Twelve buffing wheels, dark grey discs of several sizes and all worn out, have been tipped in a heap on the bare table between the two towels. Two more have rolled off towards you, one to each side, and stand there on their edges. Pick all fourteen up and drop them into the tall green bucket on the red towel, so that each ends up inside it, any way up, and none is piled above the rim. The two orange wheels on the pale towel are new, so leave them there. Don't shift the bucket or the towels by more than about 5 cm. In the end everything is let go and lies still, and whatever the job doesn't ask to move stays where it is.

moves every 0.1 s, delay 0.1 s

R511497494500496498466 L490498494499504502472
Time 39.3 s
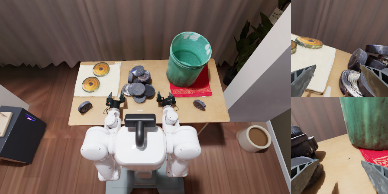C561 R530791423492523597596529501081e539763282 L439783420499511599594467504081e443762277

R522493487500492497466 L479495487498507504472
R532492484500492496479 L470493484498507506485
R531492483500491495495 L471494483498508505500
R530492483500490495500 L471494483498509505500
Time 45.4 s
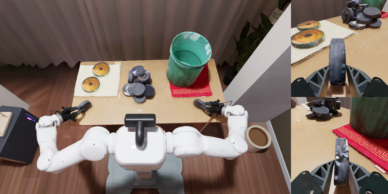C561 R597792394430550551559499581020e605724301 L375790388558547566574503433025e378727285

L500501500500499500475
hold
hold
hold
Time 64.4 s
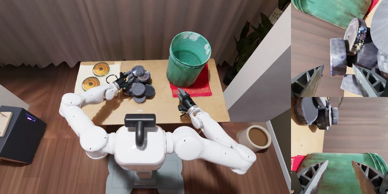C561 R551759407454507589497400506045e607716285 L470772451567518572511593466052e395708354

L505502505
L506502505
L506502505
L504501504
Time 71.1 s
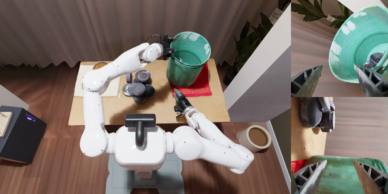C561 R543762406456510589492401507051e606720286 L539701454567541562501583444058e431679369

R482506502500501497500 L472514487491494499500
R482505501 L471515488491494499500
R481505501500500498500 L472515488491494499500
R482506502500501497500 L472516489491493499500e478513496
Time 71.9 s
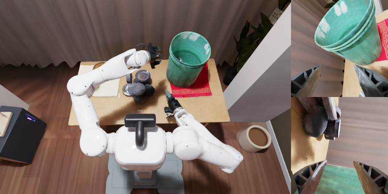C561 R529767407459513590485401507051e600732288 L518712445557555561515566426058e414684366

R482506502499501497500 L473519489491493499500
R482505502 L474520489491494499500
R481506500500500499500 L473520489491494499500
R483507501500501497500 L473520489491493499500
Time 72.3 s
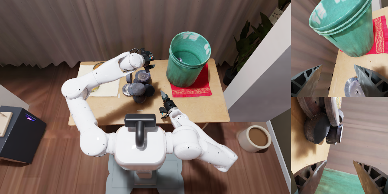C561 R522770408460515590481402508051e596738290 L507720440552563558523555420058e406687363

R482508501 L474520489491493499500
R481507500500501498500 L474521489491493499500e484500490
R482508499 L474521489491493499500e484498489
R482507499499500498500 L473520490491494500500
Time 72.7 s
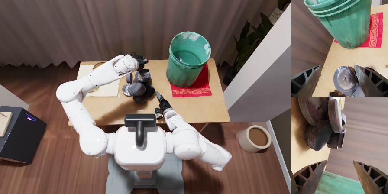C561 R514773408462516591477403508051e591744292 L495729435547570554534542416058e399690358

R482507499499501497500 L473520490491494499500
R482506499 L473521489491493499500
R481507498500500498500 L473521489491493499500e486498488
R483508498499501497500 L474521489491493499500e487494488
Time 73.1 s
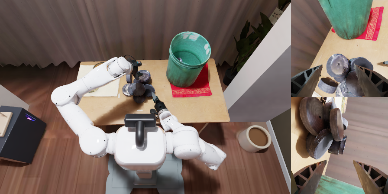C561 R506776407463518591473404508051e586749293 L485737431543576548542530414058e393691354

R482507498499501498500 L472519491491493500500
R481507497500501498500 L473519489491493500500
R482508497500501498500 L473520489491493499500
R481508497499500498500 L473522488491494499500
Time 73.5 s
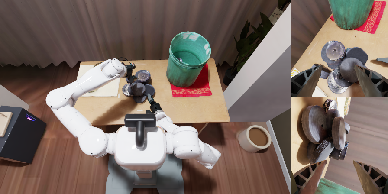C561 R500778406465519592470405508051e581752295 L475743428540581543550520416058e389690350

R482507497499501497500 L473521488491493499500e489493487
R482506497 L473521488490493499500e490490488
R488505498 L482510495495496500500
R491505500500500499500 L484509496496496500500
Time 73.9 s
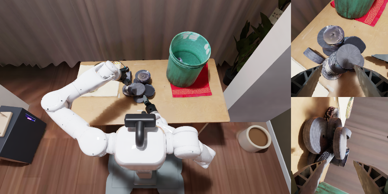C561 R493780405466521592468406509051e576756296 L465751423538585536558508419058e385689345

R490505500500501497500 L483511493495496500500
R488505499 L482513492494496500500e495492493
R493503500 L490509495496497500500e498488496
R496503502 L490504498
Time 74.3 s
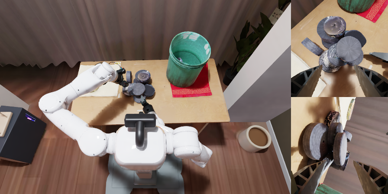C561 R489782405468521592466407509051e573758297 L460755421537588531562502421058e383688343

R497503503 L490505497499499500500
R496503502 L491506496
R497503502 L492505497e499492496
R497503502 L493505497499499500500e499489497
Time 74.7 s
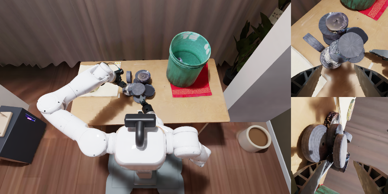C561 R488782406468521592466407509051e571758298 L457756420536588531563501422058e382686341

R498503502 L492504497
R497503501 L493504498
R498502501 L494504497499500500500
R499502501 L497503498
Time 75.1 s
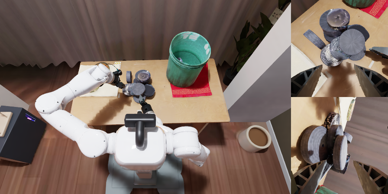C561 R487783406468521592466407509051e570759299 L454758419536588530563501423058e382684340

L499502500e501494500
L499501500e501494500
hold
hold
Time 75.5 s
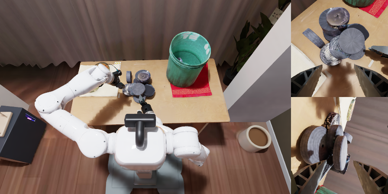C561 R487783407468521592466407509051e569759300 L454758419536588530563500423058e382683340

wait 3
R496503507497500497492
R493505513495500496492
R492501515496499497495
R495500510
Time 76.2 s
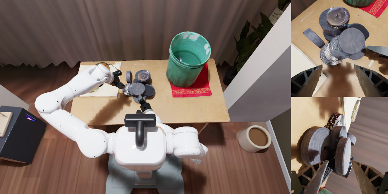C561 R485785410469528591462409514044e568760302 L454758418536588530563500423058e382683340

R497500508
R497502508
R497502508
R497501507
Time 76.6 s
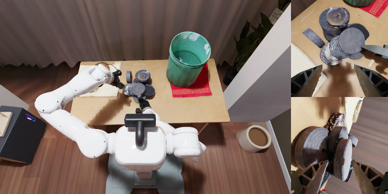C561 R483786413468529590461409515044e566761306 L454758418536588530563500423058e382683340

R498501507
R498500506
R499500505500501500460
R499500505500500500460
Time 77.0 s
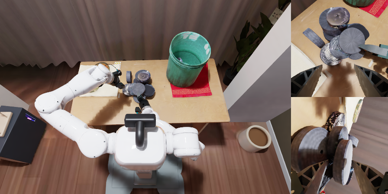C561 R482787415468529590461409515037e564761307 L454758418536588530563500423058e382683340

R500500503500500500470
R501500502500500500475
R501500501500501500475
R501500501500501500475
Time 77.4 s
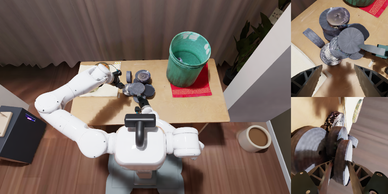C561 R482786416468529590461409515025e564761308 L454758419536588530563500423058e382683340

hold
R502501500
R502501500
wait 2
R503489497
R505478494
R512464492502499501490
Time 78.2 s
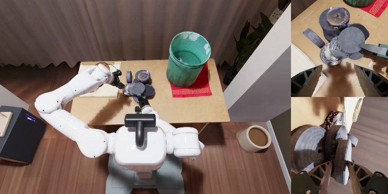C561 R483784415469530590460410516024e565760307 L454758419536588530563500423058e382683340

R517456490503499501477
R523452494504498501477
R524449498505498502477
R528448504505499502490
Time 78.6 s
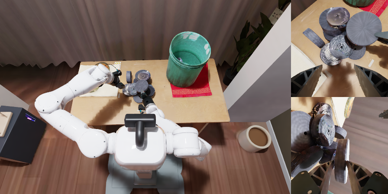C561 R492765413468525591462408512023e575756306 L454758419536588530563500423058e382683340

R526448507506498502490
R527448512506498501490
R527448514506498501490
R527448517505499501490
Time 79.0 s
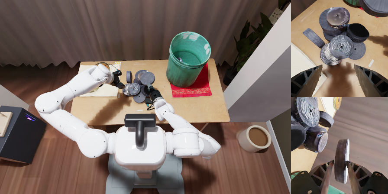C561 R503746417465520592465407506023e585750308 L454758419536588530563500423058e382683340

R527449518504499500490e513488509
R528449519504499500490e511488512
R529450520
R530452522501500499490
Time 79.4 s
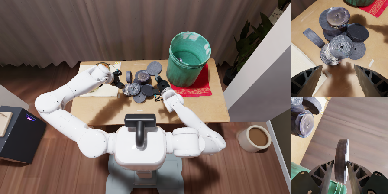C561 R513730423464518591465406504023e589745312 L454758419536588530563500423058e382683340

R532452523500501498490
R533452525499501498490
R533454525498501498490
R533458524498501498490
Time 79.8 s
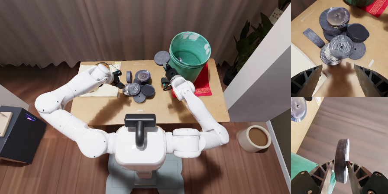C561 R526715432464523591464407509023e593738320 L454758419536588530563500423058e382683340

R532463522498501498490
R529470519499501498490
R526474517499501498490
R525480516498501498490
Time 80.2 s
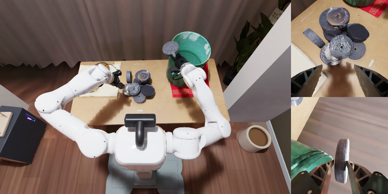C561 R538703441466528590461409514023e594731328 L454758419536588530563500423058e382683340

R525482515498501499490
R515489508
R514492507499500499490
R515494508
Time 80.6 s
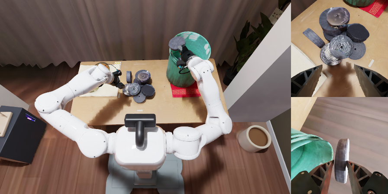C561 R547698446468532589460410518023e595727332 L454758419536588530563500423058e382683340

R517493509499500499490
R509495504
R507497503
R507499503
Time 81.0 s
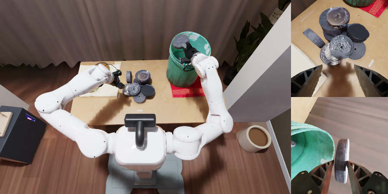C561 R553698449469534589460411520023e596725334 L454758419536588530563500423058e382683340

R508498503
R507498502
R506498502
R505498502500500500490
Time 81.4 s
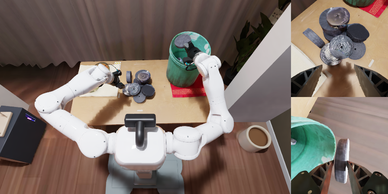C561 R556698450469534589459411520023e596724333 L454758419536588530563500423058e382683340

R505498502
R504498501
R501498500500499499527
R499497499500499499527
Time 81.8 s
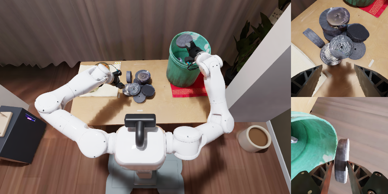C561 R559698451469534589460411521025e596724333 L454758419536588530563500423058e382683340

R498498499500499500522
R498500500500499500505
hold
R498499499
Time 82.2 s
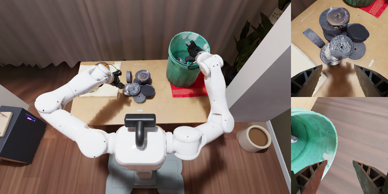C561 R559698451469535589459411521048e596723333 L454758419536588530563500423058e382683340

R498499499
hold
hold
hold
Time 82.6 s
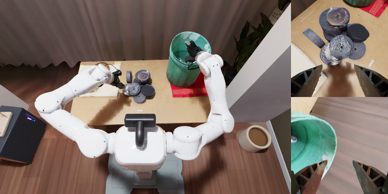C561 R559698451469535588459411520048e596723333 L454758419536588530563500423058e382683340

hold
hold
hold
R495500487501500501500 L501504504502495499500
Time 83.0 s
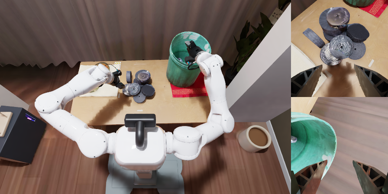C561 R558698451469535588459411520048e597724332 L454758419536588530563500423058e382683340

R490499473 L502508508503491498500
R490504467500500503500 L504511506503490497500
R491507468500500504500 L505511507503490498500
R492512469500500504500 L505511506503491498500e502502504
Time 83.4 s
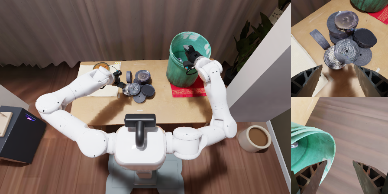C561 R554697440467532589463409518048e599725326 L454761422534586539573502432058e382685340

R492516469500500504500 L505510507504491498500
R493522471500500504500 L503511507503491498500
R494526473500500505500 L505512507503491497500
R497531477499500505500 L505512507504490498500
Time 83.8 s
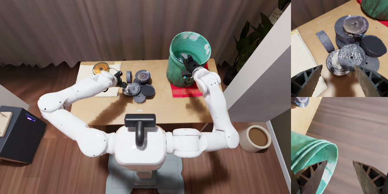C561 R551702428464528589468407516049e600731313 L455764427530582549583504444058e383687342

R499534481499500505500 L506512506503490498500
R499535484500500506500 L506511506503491498500
R500537485500500506500 L505511507503491498500
R502538487500500506500 L506511507503491497500
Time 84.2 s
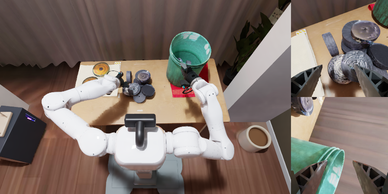C561 R549714421462524589474405515049e595740300 L456768430524577559590504457058e385690345

R503538489500500506500 L505511508503491498500
R503539490500500506500 L504512508503490498500
R504539491500500506500 L504512508504490498500
R504539491500500506500 L504512507503491498500
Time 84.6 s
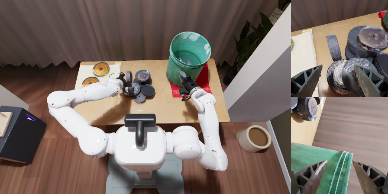C561 R549727417458518589481402511049e587747288 L458772435517573566596503472058e388694349

R504539491501500506500 L504512507503491497500
R503539490501499506500 L504511509504490497500e510517509
R503540490500499506500 L503512508503490498500e511518509
R503525494499500504500 L504509504501495499500
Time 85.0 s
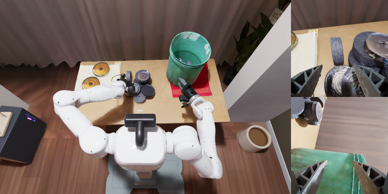C561 R550741413455512589488401507049e580750279 L458775438509568573599501486058e392698352

R502522494499500504500 L503507504501495499500
R501521493501500504500 L501506506503493498500
R502526493499500503500 L503508505502494498500
R501516496 L502506502
